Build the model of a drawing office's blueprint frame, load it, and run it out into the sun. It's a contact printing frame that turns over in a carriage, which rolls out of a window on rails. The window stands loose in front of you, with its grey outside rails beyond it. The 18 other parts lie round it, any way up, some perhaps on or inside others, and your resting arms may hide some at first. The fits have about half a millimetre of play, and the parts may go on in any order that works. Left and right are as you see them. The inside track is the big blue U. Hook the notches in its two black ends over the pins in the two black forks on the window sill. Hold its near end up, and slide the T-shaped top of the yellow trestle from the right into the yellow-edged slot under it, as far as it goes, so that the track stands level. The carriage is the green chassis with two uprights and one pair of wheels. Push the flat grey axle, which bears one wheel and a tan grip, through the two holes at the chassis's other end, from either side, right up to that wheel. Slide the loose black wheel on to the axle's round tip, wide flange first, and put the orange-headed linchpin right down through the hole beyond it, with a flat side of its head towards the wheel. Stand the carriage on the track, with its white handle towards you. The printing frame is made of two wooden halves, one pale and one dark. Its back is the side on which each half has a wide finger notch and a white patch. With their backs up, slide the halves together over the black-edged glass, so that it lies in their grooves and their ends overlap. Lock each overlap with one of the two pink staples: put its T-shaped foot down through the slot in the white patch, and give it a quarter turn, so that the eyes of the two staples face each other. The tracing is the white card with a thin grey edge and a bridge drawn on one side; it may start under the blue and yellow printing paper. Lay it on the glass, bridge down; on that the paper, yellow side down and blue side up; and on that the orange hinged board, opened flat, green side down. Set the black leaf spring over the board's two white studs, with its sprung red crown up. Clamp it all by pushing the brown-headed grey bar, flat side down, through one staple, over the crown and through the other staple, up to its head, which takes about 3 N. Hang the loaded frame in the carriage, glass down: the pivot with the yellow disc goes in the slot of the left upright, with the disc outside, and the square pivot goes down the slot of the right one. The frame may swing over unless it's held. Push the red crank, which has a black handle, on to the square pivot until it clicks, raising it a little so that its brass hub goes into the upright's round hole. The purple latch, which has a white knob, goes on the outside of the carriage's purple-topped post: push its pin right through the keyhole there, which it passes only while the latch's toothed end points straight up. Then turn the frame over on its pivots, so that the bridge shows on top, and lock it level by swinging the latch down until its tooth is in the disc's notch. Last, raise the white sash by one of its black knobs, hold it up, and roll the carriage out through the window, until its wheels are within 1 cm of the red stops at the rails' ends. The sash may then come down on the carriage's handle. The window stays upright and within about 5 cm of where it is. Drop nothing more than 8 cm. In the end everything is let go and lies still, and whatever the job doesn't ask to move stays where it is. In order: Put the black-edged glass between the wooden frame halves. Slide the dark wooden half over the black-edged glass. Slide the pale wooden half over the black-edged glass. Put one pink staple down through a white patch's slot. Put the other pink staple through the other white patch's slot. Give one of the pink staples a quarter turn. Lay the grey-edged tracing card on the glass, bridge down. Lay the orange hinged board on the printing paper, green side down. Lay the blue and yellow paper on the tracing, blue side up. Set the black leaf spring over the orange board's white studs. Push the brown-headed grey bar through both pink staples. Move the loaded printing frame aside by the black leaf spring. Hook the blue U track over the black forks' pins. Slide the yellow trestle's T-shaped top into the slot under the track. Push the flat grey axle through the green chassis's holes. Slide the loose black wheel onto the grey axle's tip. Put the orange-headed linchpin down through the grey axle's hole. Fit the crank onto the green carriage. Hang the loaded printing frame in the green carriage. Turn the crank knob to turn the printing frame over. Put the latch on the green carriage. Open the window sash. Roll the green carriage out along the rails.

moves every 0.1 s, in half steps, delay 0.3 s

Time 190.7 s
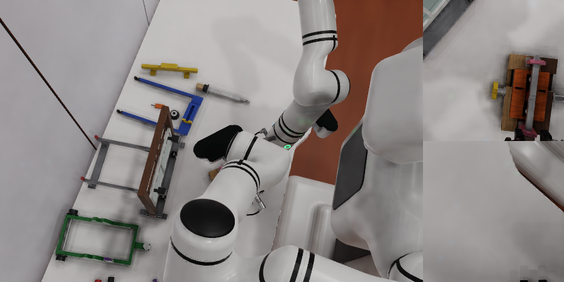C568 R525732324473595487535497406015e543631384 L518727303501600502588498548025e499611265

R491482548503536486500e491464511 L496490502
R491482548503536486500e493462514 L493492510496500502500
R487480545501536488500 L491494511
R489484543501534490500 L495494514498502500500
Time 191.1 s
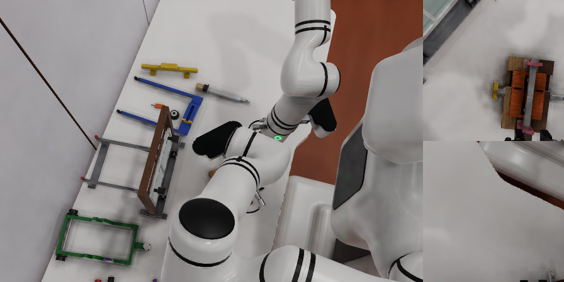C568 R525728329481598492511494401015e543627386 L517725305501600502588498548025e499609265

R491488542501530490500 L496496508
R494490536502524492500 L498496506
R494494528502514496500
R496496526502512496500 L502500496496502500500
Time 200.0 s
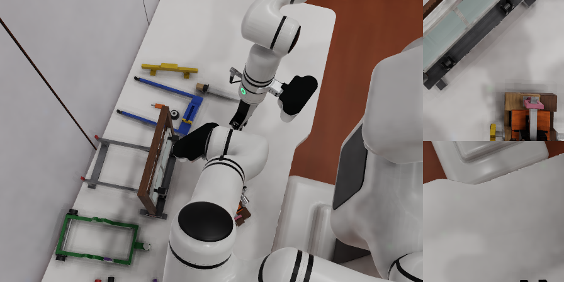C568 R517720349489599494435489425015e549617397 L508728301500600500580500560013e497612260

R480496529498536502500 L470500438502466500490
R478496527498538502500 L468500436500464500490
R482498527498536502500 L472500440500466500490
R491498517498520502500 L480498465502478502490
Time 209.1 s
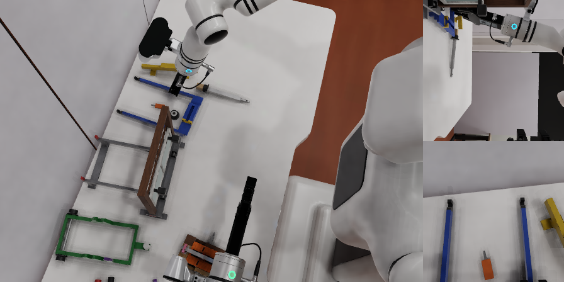C568 R478734380474596511537500593014e545632385 L521690306529500596501400500019e510640214

R498504496
R498500496
hold
hold
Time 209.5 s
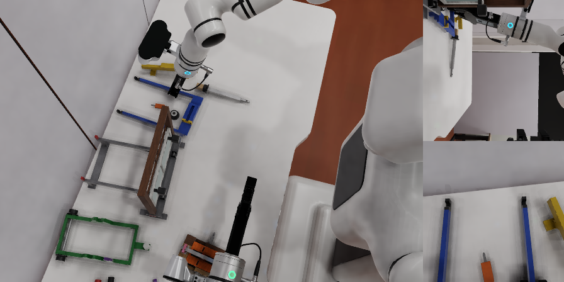C568 R477736380474596511538500593014e545633384 L521690306529500596501400500019e510640214

R498500498498498500485
R498500498498498500485
R500500500500500500494
R498500498500500500495
R498500498500500500495
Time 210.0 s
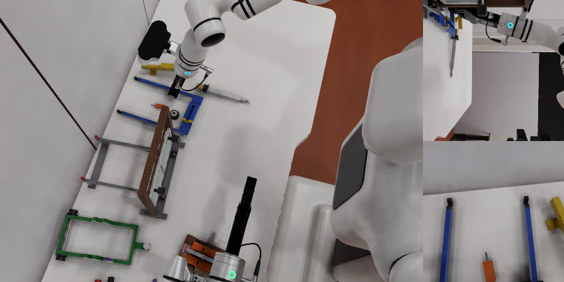C568 R477737380474596510537500593006e545633384 L521690306529500596501400500019e510640214

R500500500
hold
hold
hold
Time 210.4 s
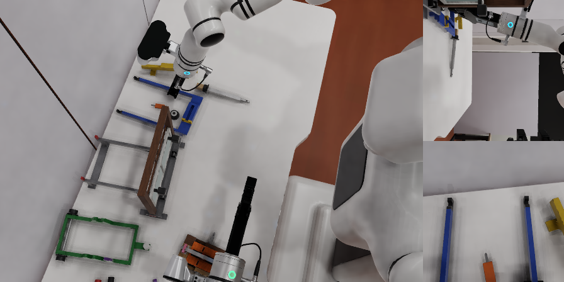C568 R477736379474596510537500593006e545633384 L521690306529500596501400500019e510640214

R504470504
R505440508
R519428509494502506495
R538432502485502509495
R554450499481504511495
R560464496479506511495
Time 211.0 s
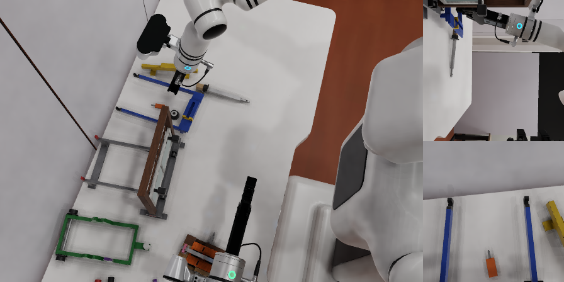C568 R478727377472596507537504593006e549629391 L521690306529500596501400500019e510640214

R553478491481504511495
R553478491481504511495
R557474484477504513495e585478543
R551478489479504511495e574476533
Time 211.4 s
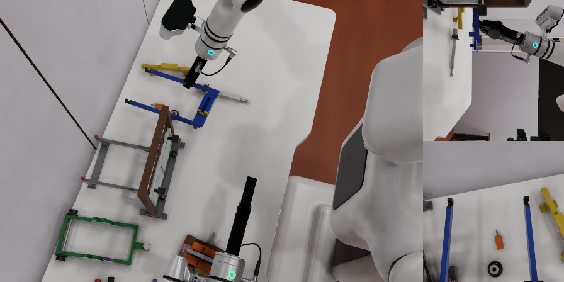C568 R489719374465593493538521590006e563625404 L521690306529500596501400500019e510640214

R553478489479504511495
R555472479477504513495
R551480483481504509495
R549478481477504511495
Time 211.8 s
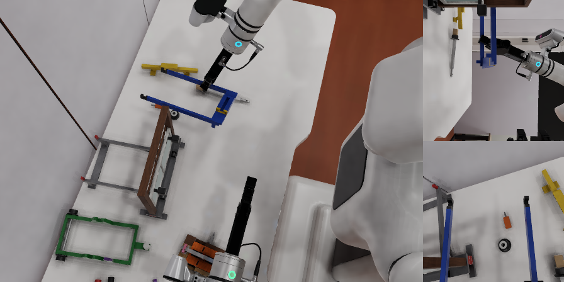C568 R499713369456587479536538585006e579622411 L521690306529500596501400500019e510640214

R550472469471504514495
R539482482480508507495
R533484478480508507495
R535472460471504516495
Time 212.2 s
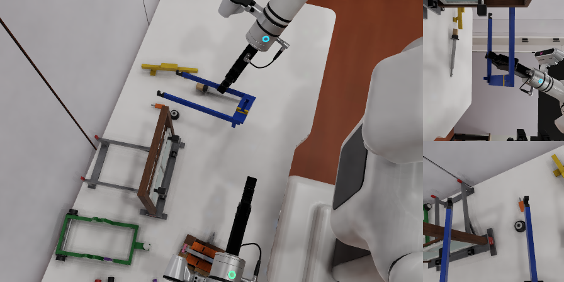C568 R509707363448578465532556577006e594620413 L521690306529500596501400500019e510640214

R539474454465508514495
R529474450461512512495
R522478439461510512495
R516480435461508514495
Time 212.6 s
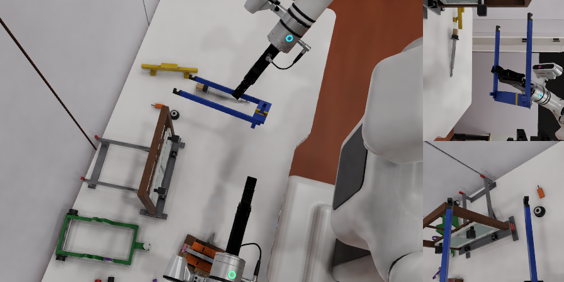C568 R516702356441566454527570566006e608622409 L521690306529500596501400500019e510640214

R504480432461506516495
R494478430461506514495
R485476427461506516495e508566430
R480476429463506518495
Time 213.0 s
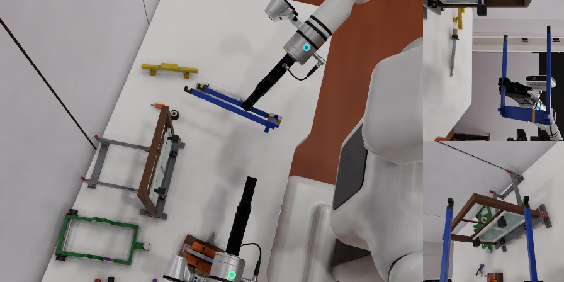C568 R519698345433546442520587545006e622637395 L521690306529500596501400500019e510640214

R480480433465506514495
R484480441471504512495
R487484453477502511495
R492490471486502505495
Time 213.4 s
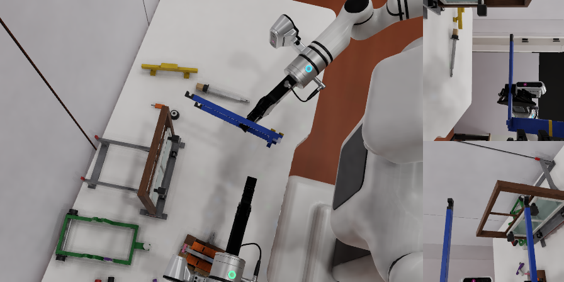C568 R516694331427523436511597522006e623649382 L521690306529500596501400500019e510640214

R494492476488502505495
R494492476488500505495
R494490476488500505495
R493490480492500505495
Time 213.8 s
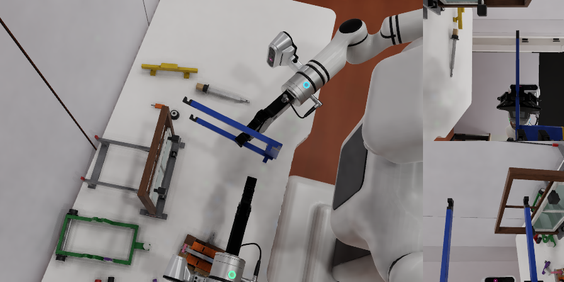C568 R514692324425511435505599511006e621655374 L521690306529500596501400500019e510640214

R495494482492500503495
R497494484492500503495
R497494482492500503495
R495492482492502503495
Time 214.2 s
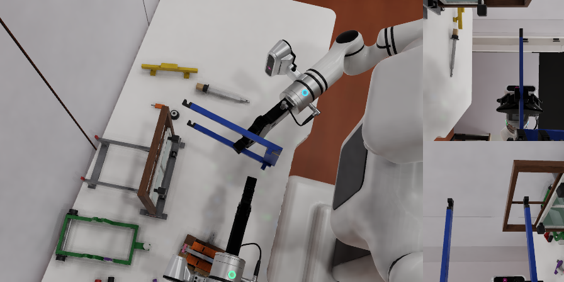C568 R513691321424505435502600505006e620658370 L521690306529500596501400500019e510640214

R497494488494500502495
R500496494e496500504
hold
hold
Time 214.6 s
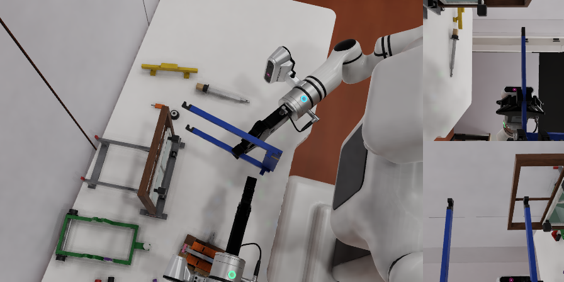C568 R512690318424501435500600500006e618659368 L521690306529500596501400500019e510640214

hold
hold
L501500518500500498495
L500500532500500498495
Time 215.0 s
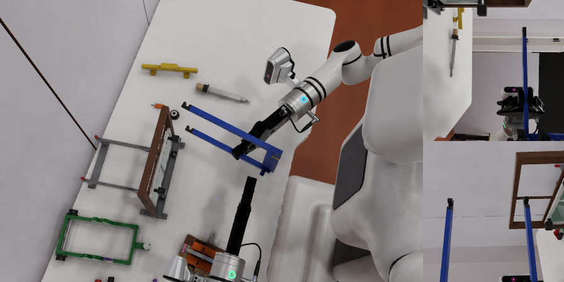C568 R512690318424500435501600500006e618659368 L521690306529500596501400500019e510641214

L500498536
L502498530
L504498524
L505498518
L501500512
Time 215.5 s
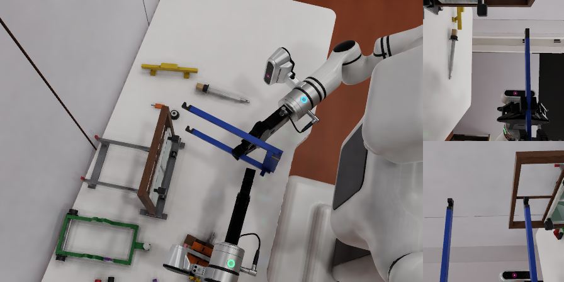C568 R512690318424500435501600500006e618659368 L521690312529500596500400500015e509641216

L501498512
L503500514
L505498514
L505498514
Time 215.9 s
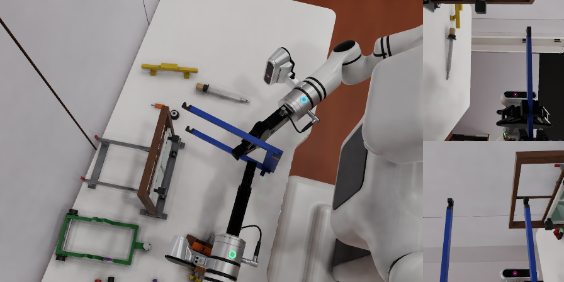C568 R512690318424500435500600500006e618659368 L521690315529500596500400500015e509642218

L501498508
hold
hold
hold
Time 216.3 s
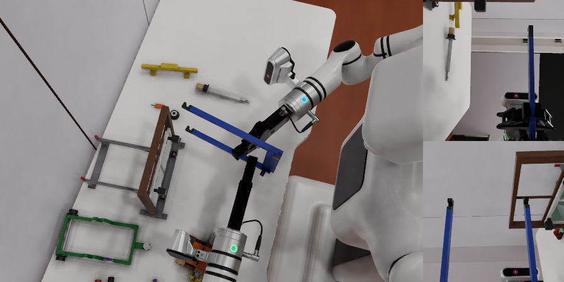C568 R512690318424500435500600500006e618659368 L522690317529500596500400500015e509642219

L500500502500498500485
L500500502500498500485
L500500498500500500494
L500500498500500500495
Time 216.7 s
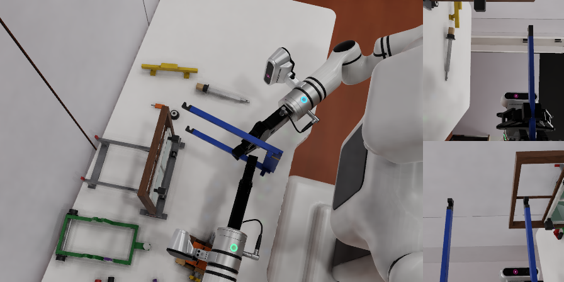C568 R512690318424500435500600500006e618659368 L522690317528500596500400500006e509642219

L500500498500500500495
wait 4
R500500500500500500514
R498500500500500500510
R498500500500500500507
hold
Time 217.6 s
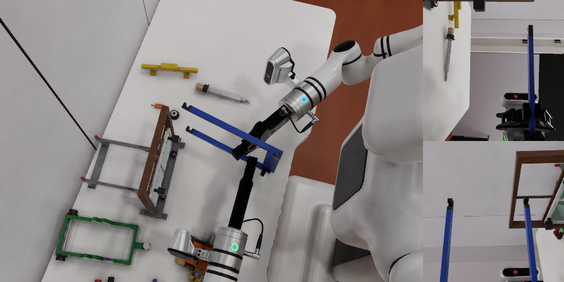C568 R512690318424500435500600500007e618659368 L522690317528500596500400500006e509642218

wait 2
R517504519502500500500
R534506538506500500500
R523520556520500497500
R502530560534500494500
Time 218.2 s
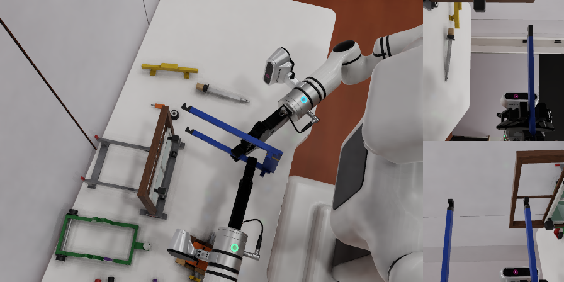C568 R513690319424500435500600500015e619658370 L522690317528500596500400500006e509642218

R490536562540498495500
R490538562540498495500
R490536562540498495500 L511498491484498499495
R490534562540498495500 L523494481468494498495
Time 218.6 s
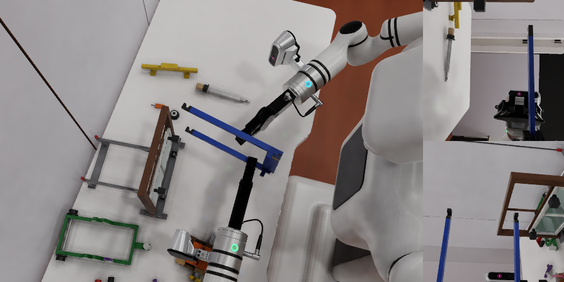C568 R514695330424515436503598519015e621654376 L522690317528500596500400500006e508640217

R488536563540498497500 L516498471460494501495
R488536561540498497500 L506506468460494503495
R490534562540498495500 L502508470460494503495
R490534562540498495500 L502510470460496503495
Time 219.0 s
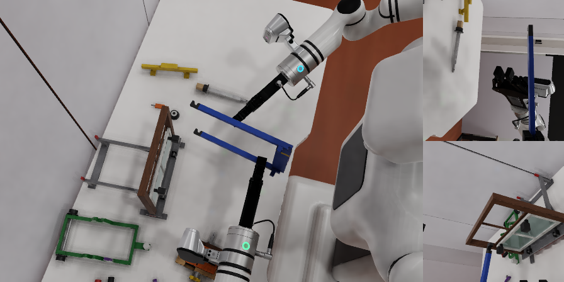C568 R511702343425534443506589546015e620649386 L527688315527515595498401516006e506630211

R488534563542498497500 L496512472461498508495
R488532563542496497500 L494514474461500510495
R488532563540496497500e454442565 L491516477461500512495
R486530567542498497500 L489516479463500514495e498448508
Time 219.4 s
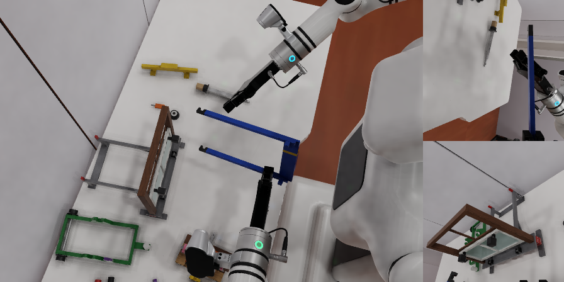C568 R509709355427551455509573568015e616641396 L530690309524541588499409542006e504613206

R484528569542498497500 L487520479465500514495
R473516576546494501500e350398557 L485524479465502516495
R467514582544498501500 L485528483465500516495
R469516572540500500500 L487528485465500516495
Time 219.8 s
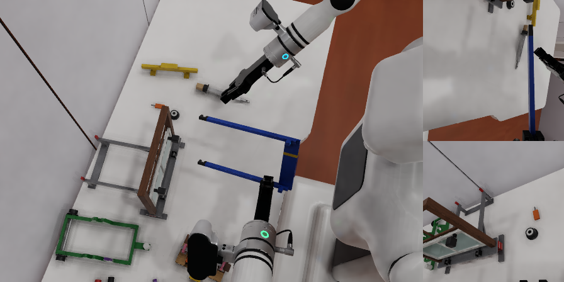C568 R508718366431566469511551585015e601629407 L528693305520564574506424564006e503602208

R476522563538500498500 L489534485465502516495e472498560
R478526561538500498500 L487534489467502518495
R480528557536500496500 L484536493469502520495
R482530557536500496500 L486540493469502520495
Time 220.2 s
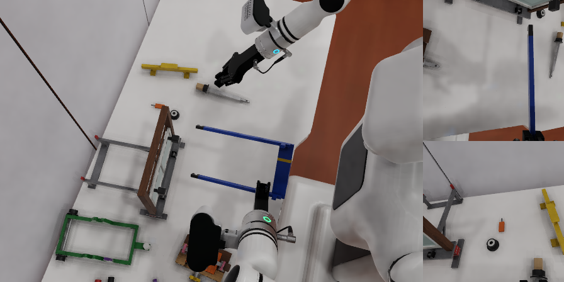C568 R504723382432573490510523597015e579618412 L525699302512583555513444582006e499600217

R486516531520500499500 L484542495469502520495e483512615
R496504504 L484544495469502520495e492512624
L484546495471502520495
L488542497475500516495
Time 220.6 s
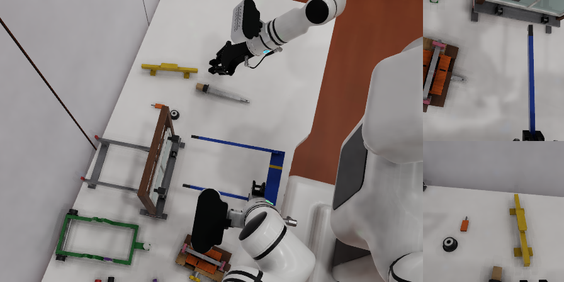C568 R501728392433574507510500599015e569619409 L521707300499594535518466592006e495603234

L490534497479500513495
L492528496483500511495
L492522496486500507495
L494518496488500505495
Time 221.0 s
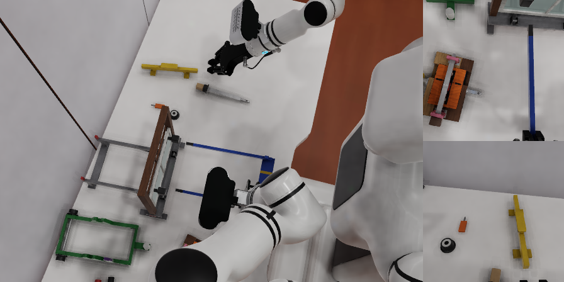C568 R500728392433574507510500599015e568619409 L518716300488598518521485597006e495606253

L492514498492498505495
L494514496492500505495
L492514496492500505495
L494514498492500505495
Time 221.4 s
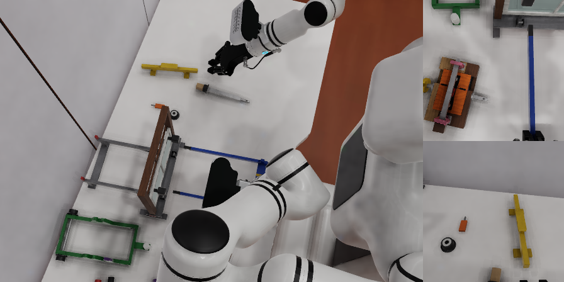C568 R501728392433574507510500599015e568619409 L516719299483598510521494598006e498608262

L494510496494498506495
L498504496
L496502496
L496500498
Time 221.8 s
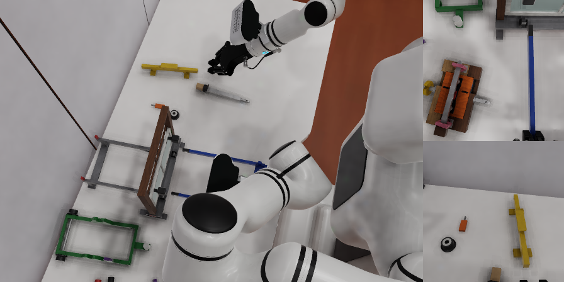C568 R501728392433574507510500599015e569619409 L515722299480598505521499598006e499610266

L496500498
hold
L496500498
L496500498
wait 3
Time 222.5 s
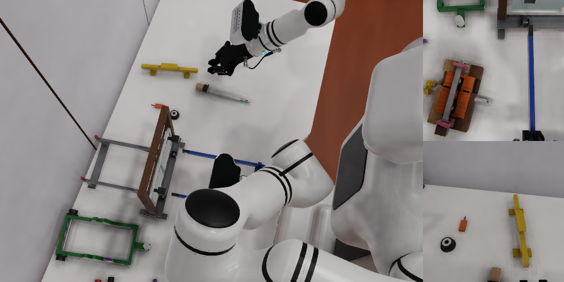C568 R501728392433574507510500599015e568619409 L515722299479598505521500598006e500610267

R478508503
R462514504
R456512497
R475508490
R480510495
R482514497
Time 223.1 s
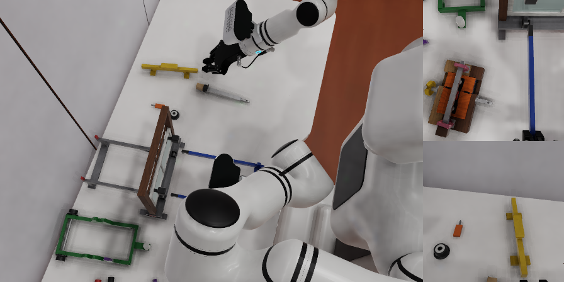C568 R495730394433574508510499599015e566621407 L515722299479598505520500598006e500610267

R480512497
R484508493
R488508493
R488510495
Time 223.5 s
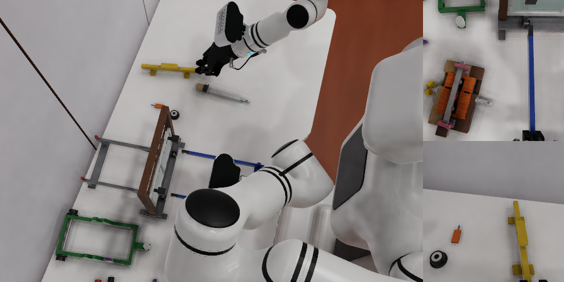C568 R492732394433574507510499599015e564622406 L515722299479598505520500598006e500610267

R488512495
R488512495
R490508493
R494504494
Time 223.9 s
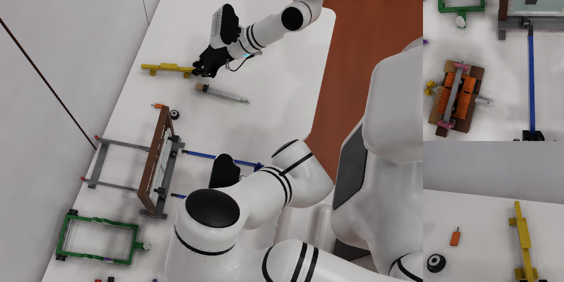C568 R490733394433574508511499599015e563624405 L515722299479598505520500598006e500610267

R496502494
R498500494
R498500494
R498500496
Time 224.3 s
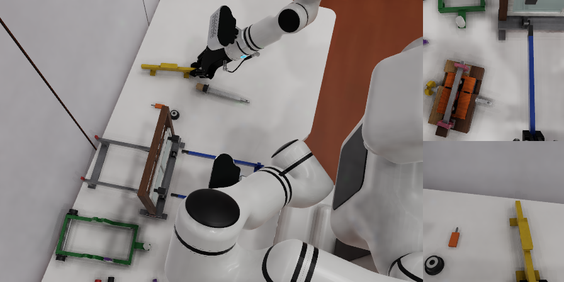C568 R489734394433574507510499599015e562625404 L515722299479598505520500598006e500610267

R496500498
R496500498
R498500496
R498500494
R498500496
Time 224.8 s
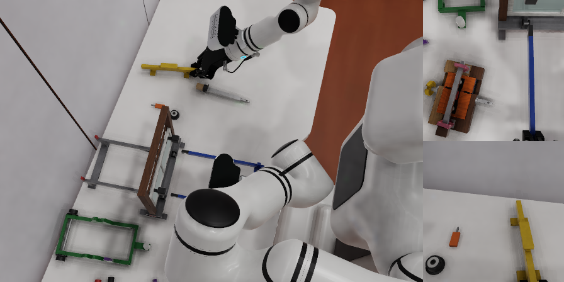C568 R489734394433574507510499599015e562625404 L515722299479598505520500598006e500610267

R498500496
R496500496
R498500496
R498500496
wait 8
R500500500500500500485
R500500500500500500485
R500500500500500500493
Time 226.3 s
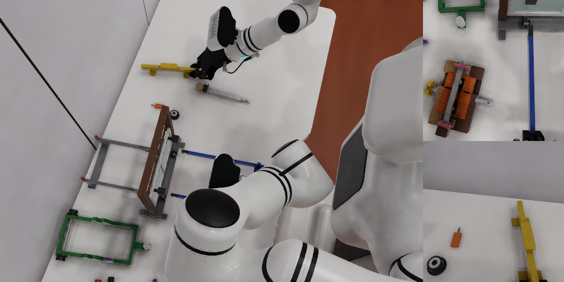C568 R489734393433574507510500599015e562625404 L515722299479598505520500598006e500610267

R500500500500500500493
R500500500500500500493
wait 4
R502476498500496500493
R504452494500490500493
R512450497502478500493
R523462491502468500493
